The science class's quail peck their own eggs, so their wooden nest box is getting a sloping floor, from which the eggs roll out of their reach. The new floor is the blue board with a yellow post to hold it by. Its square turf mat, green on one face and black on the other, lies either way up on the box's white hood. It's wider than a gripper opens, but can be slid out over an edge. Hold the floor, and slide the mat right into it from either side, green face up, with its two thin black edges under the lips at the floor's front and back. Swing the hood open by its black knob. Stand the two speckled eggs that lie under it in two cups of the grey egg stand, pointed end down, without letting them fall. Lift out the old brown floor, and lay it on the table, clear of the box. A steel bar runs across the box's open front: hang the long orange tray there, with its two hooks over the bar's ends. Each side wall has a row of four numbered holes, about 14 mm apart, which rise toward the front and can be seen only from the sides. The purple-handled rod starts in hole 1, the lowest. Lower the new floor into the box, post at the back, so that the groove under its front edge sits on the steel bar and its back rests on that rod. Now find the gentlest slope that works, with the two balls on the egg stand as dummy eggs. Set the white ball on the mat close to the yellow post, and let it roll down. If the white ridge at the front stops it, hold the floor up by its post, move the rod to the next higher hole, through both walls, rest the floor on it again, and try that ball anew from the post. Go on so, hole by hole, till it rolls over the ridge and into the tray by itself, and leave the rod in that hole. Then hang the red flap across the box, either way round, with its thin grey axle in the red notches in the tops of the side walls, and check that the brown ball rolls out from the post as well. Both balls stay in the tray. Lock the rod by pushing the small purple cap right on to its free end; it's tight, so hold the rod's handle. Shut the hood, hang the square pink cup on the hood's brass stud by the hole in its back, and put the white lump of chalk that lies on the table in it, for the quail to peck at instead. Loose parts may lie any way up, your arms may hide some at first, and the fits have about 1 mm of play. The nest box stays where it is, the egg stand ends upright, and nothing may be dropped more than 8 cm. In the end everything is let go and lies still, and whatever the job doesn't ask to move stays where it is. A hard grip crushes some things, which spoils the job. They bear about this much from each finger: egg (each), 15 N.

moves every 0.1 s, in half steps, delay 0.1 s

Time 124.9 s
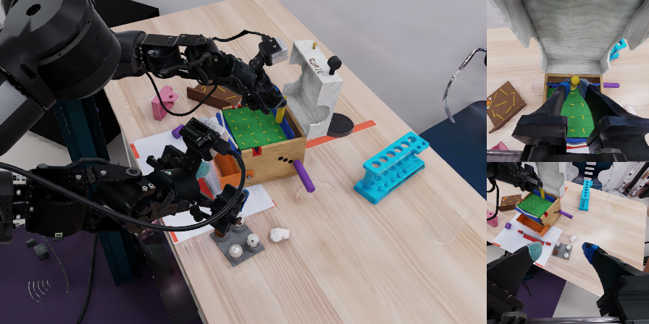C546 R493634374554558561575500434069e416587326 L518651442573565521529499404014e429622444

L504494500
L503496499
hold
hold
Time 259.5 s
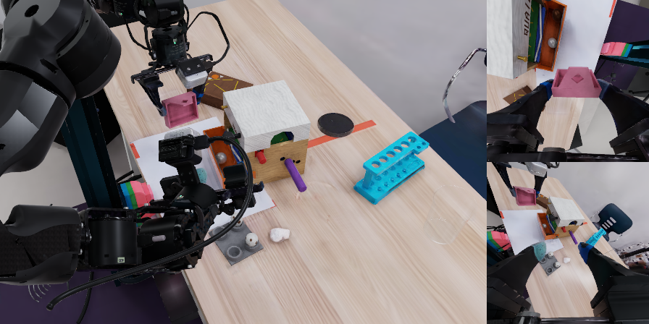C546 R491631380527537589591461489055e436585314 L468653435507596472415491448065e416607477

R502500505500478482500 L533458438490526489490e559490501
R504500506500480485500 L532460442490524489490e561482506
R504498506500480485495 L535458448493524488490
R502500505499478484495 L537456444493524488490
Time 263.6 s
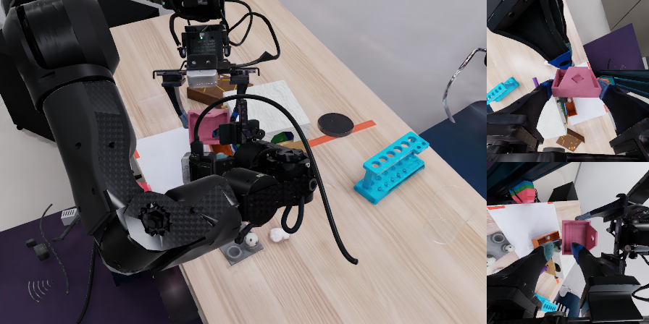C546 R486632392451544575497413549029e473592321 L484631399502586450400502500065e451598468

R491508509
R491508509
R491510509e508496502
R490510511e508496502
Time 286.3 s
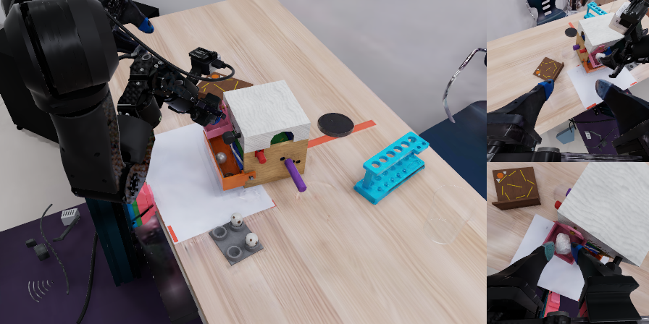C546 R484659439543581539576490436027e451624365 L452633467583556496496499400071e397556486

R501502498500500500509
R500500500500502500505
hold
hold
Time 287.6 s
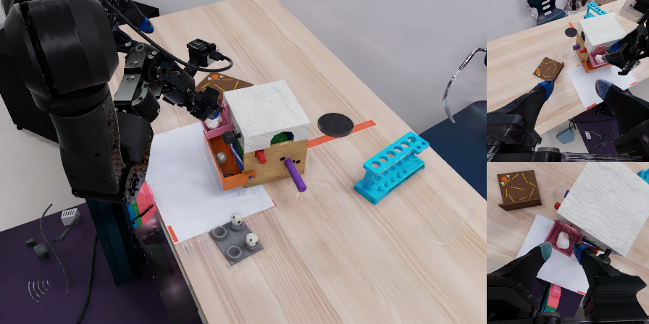C546 R484651437542582540575494434037e451623363 L452633467583556496496499400071e397556486

R544428419532498517512
R549426419534502516509
R553426414533504515512
R550428415533504515508
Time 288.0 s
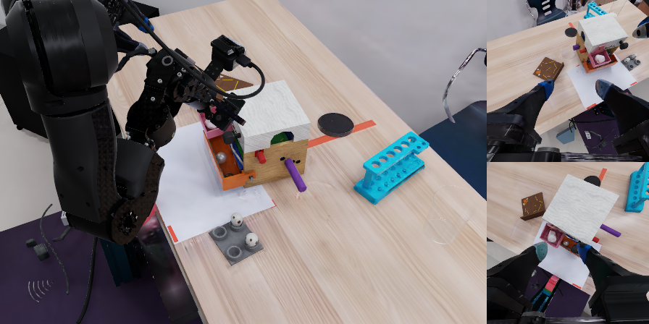C546 R491638422530576558574520436052e453620346 L452633467583556496496499400071e397556486

R552428416531504514512
R551432414531504514509
R536458418518506500508
R517490417503508488500
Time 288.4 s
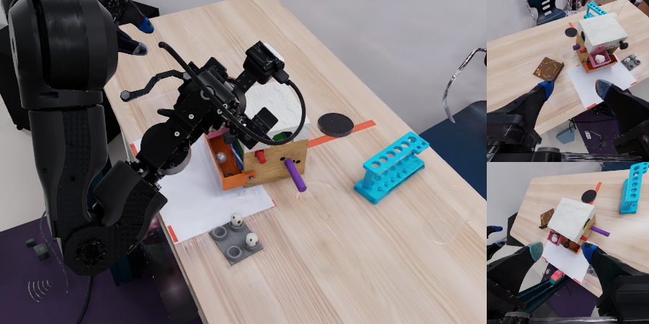C546 R500624405524563574570541442067e451613333 L452633467583556496496499400071e397556486

R497502450499502493500
R491512454493502486500
R482520448489502475500
R481524451489504482500
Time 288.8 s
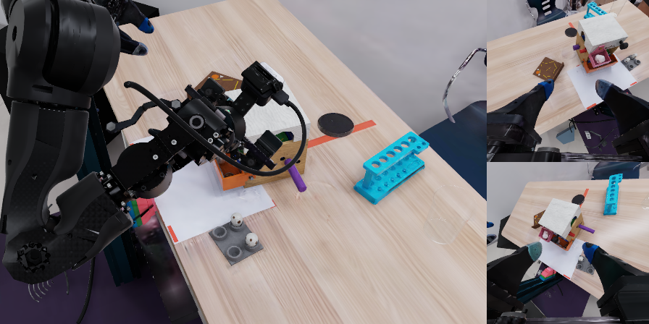C546 R500625394532562572573533440069e440608328 L452633467583556496496499400071e397556486

R480522453491502482500
R483520450491502476500
R481524451489504482500
R489514473493504490500e468466494
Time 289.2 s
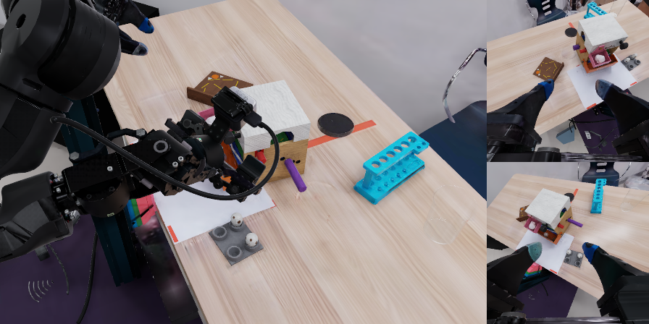C546 R497629384543561567576516437069e424602330 L452633467583556496496499400071e397556486

R490510478497502492500e481462484
R489512475495500491500
R489514475494502493500
R494510480495502491500e487470490
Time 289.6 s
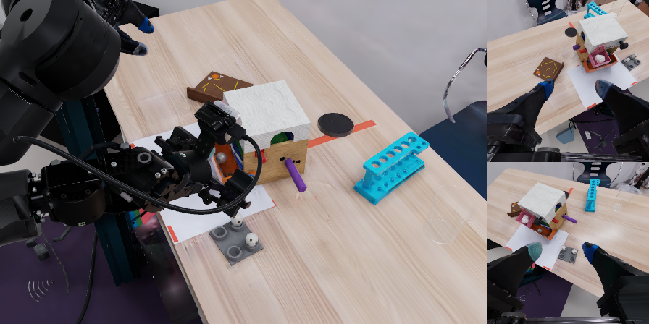C546 R495631379548560564575509435069e418595329 L452633467583556496496499400071e397556486

R494508484497500492500e496466480
R491510487495498496500
R493508488497500496500
R495506487498502495500
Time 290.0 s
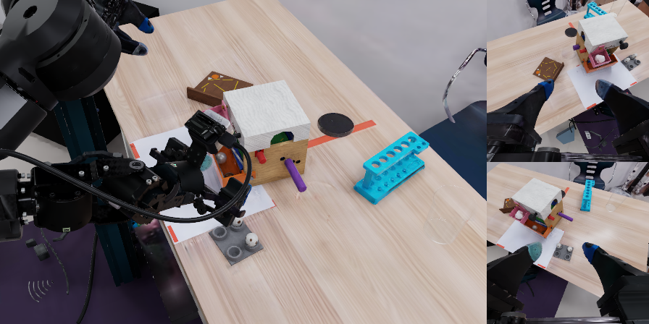C546 R494633376552559562575502434069e416591328 L452633467583556496496499400071e397556486

R495506487e497480492
R496504494e504482486
R496504498
hold
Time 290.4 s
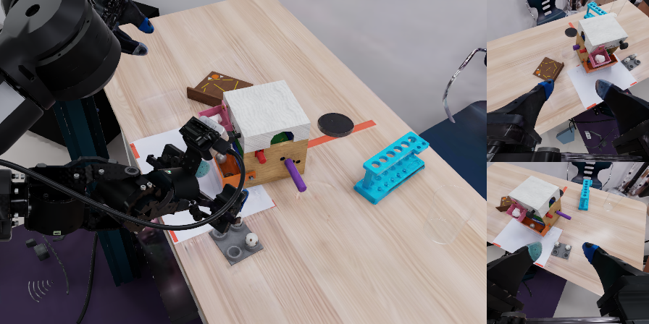C546 R493633374554559561575501433069e415588328 L452633467583556496496499400071e397556486

hold
hold
hold
hold
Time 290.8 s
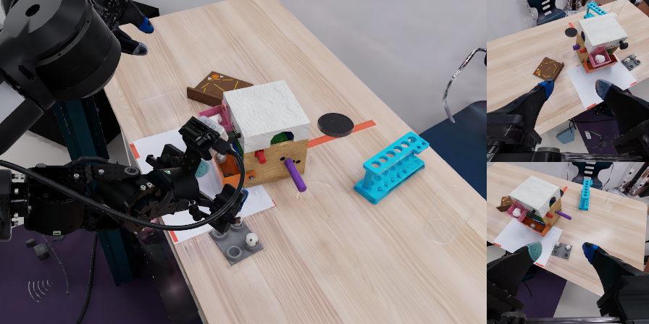C546 R493634374554559561575501434069e415588327 L452633467583556496496499400071e397556486

hold
hold
hold
hold
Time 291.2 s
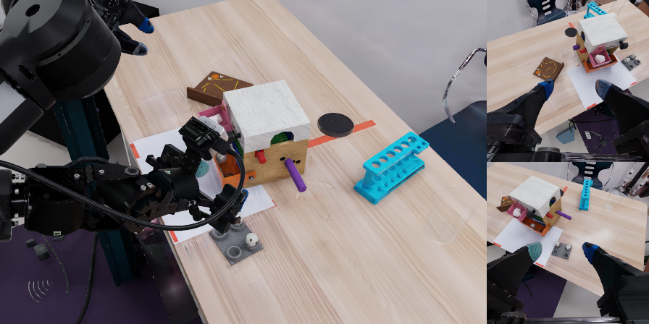C546 R493634374554559561575501434069e415588327 L452633467583556496496499400071e397556486

hold
hold
hold
hold
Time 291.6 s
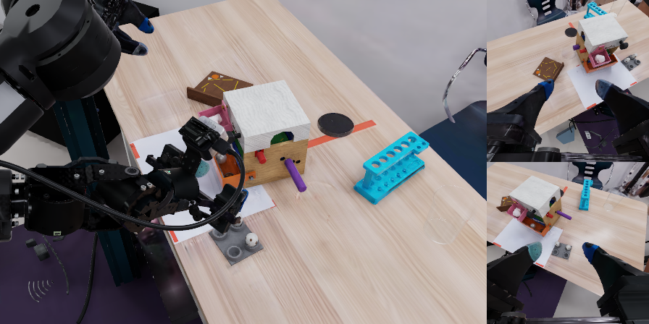C546 R493634374553559561575501434069e415588327 L452633467583556496496499400071e397556486

done
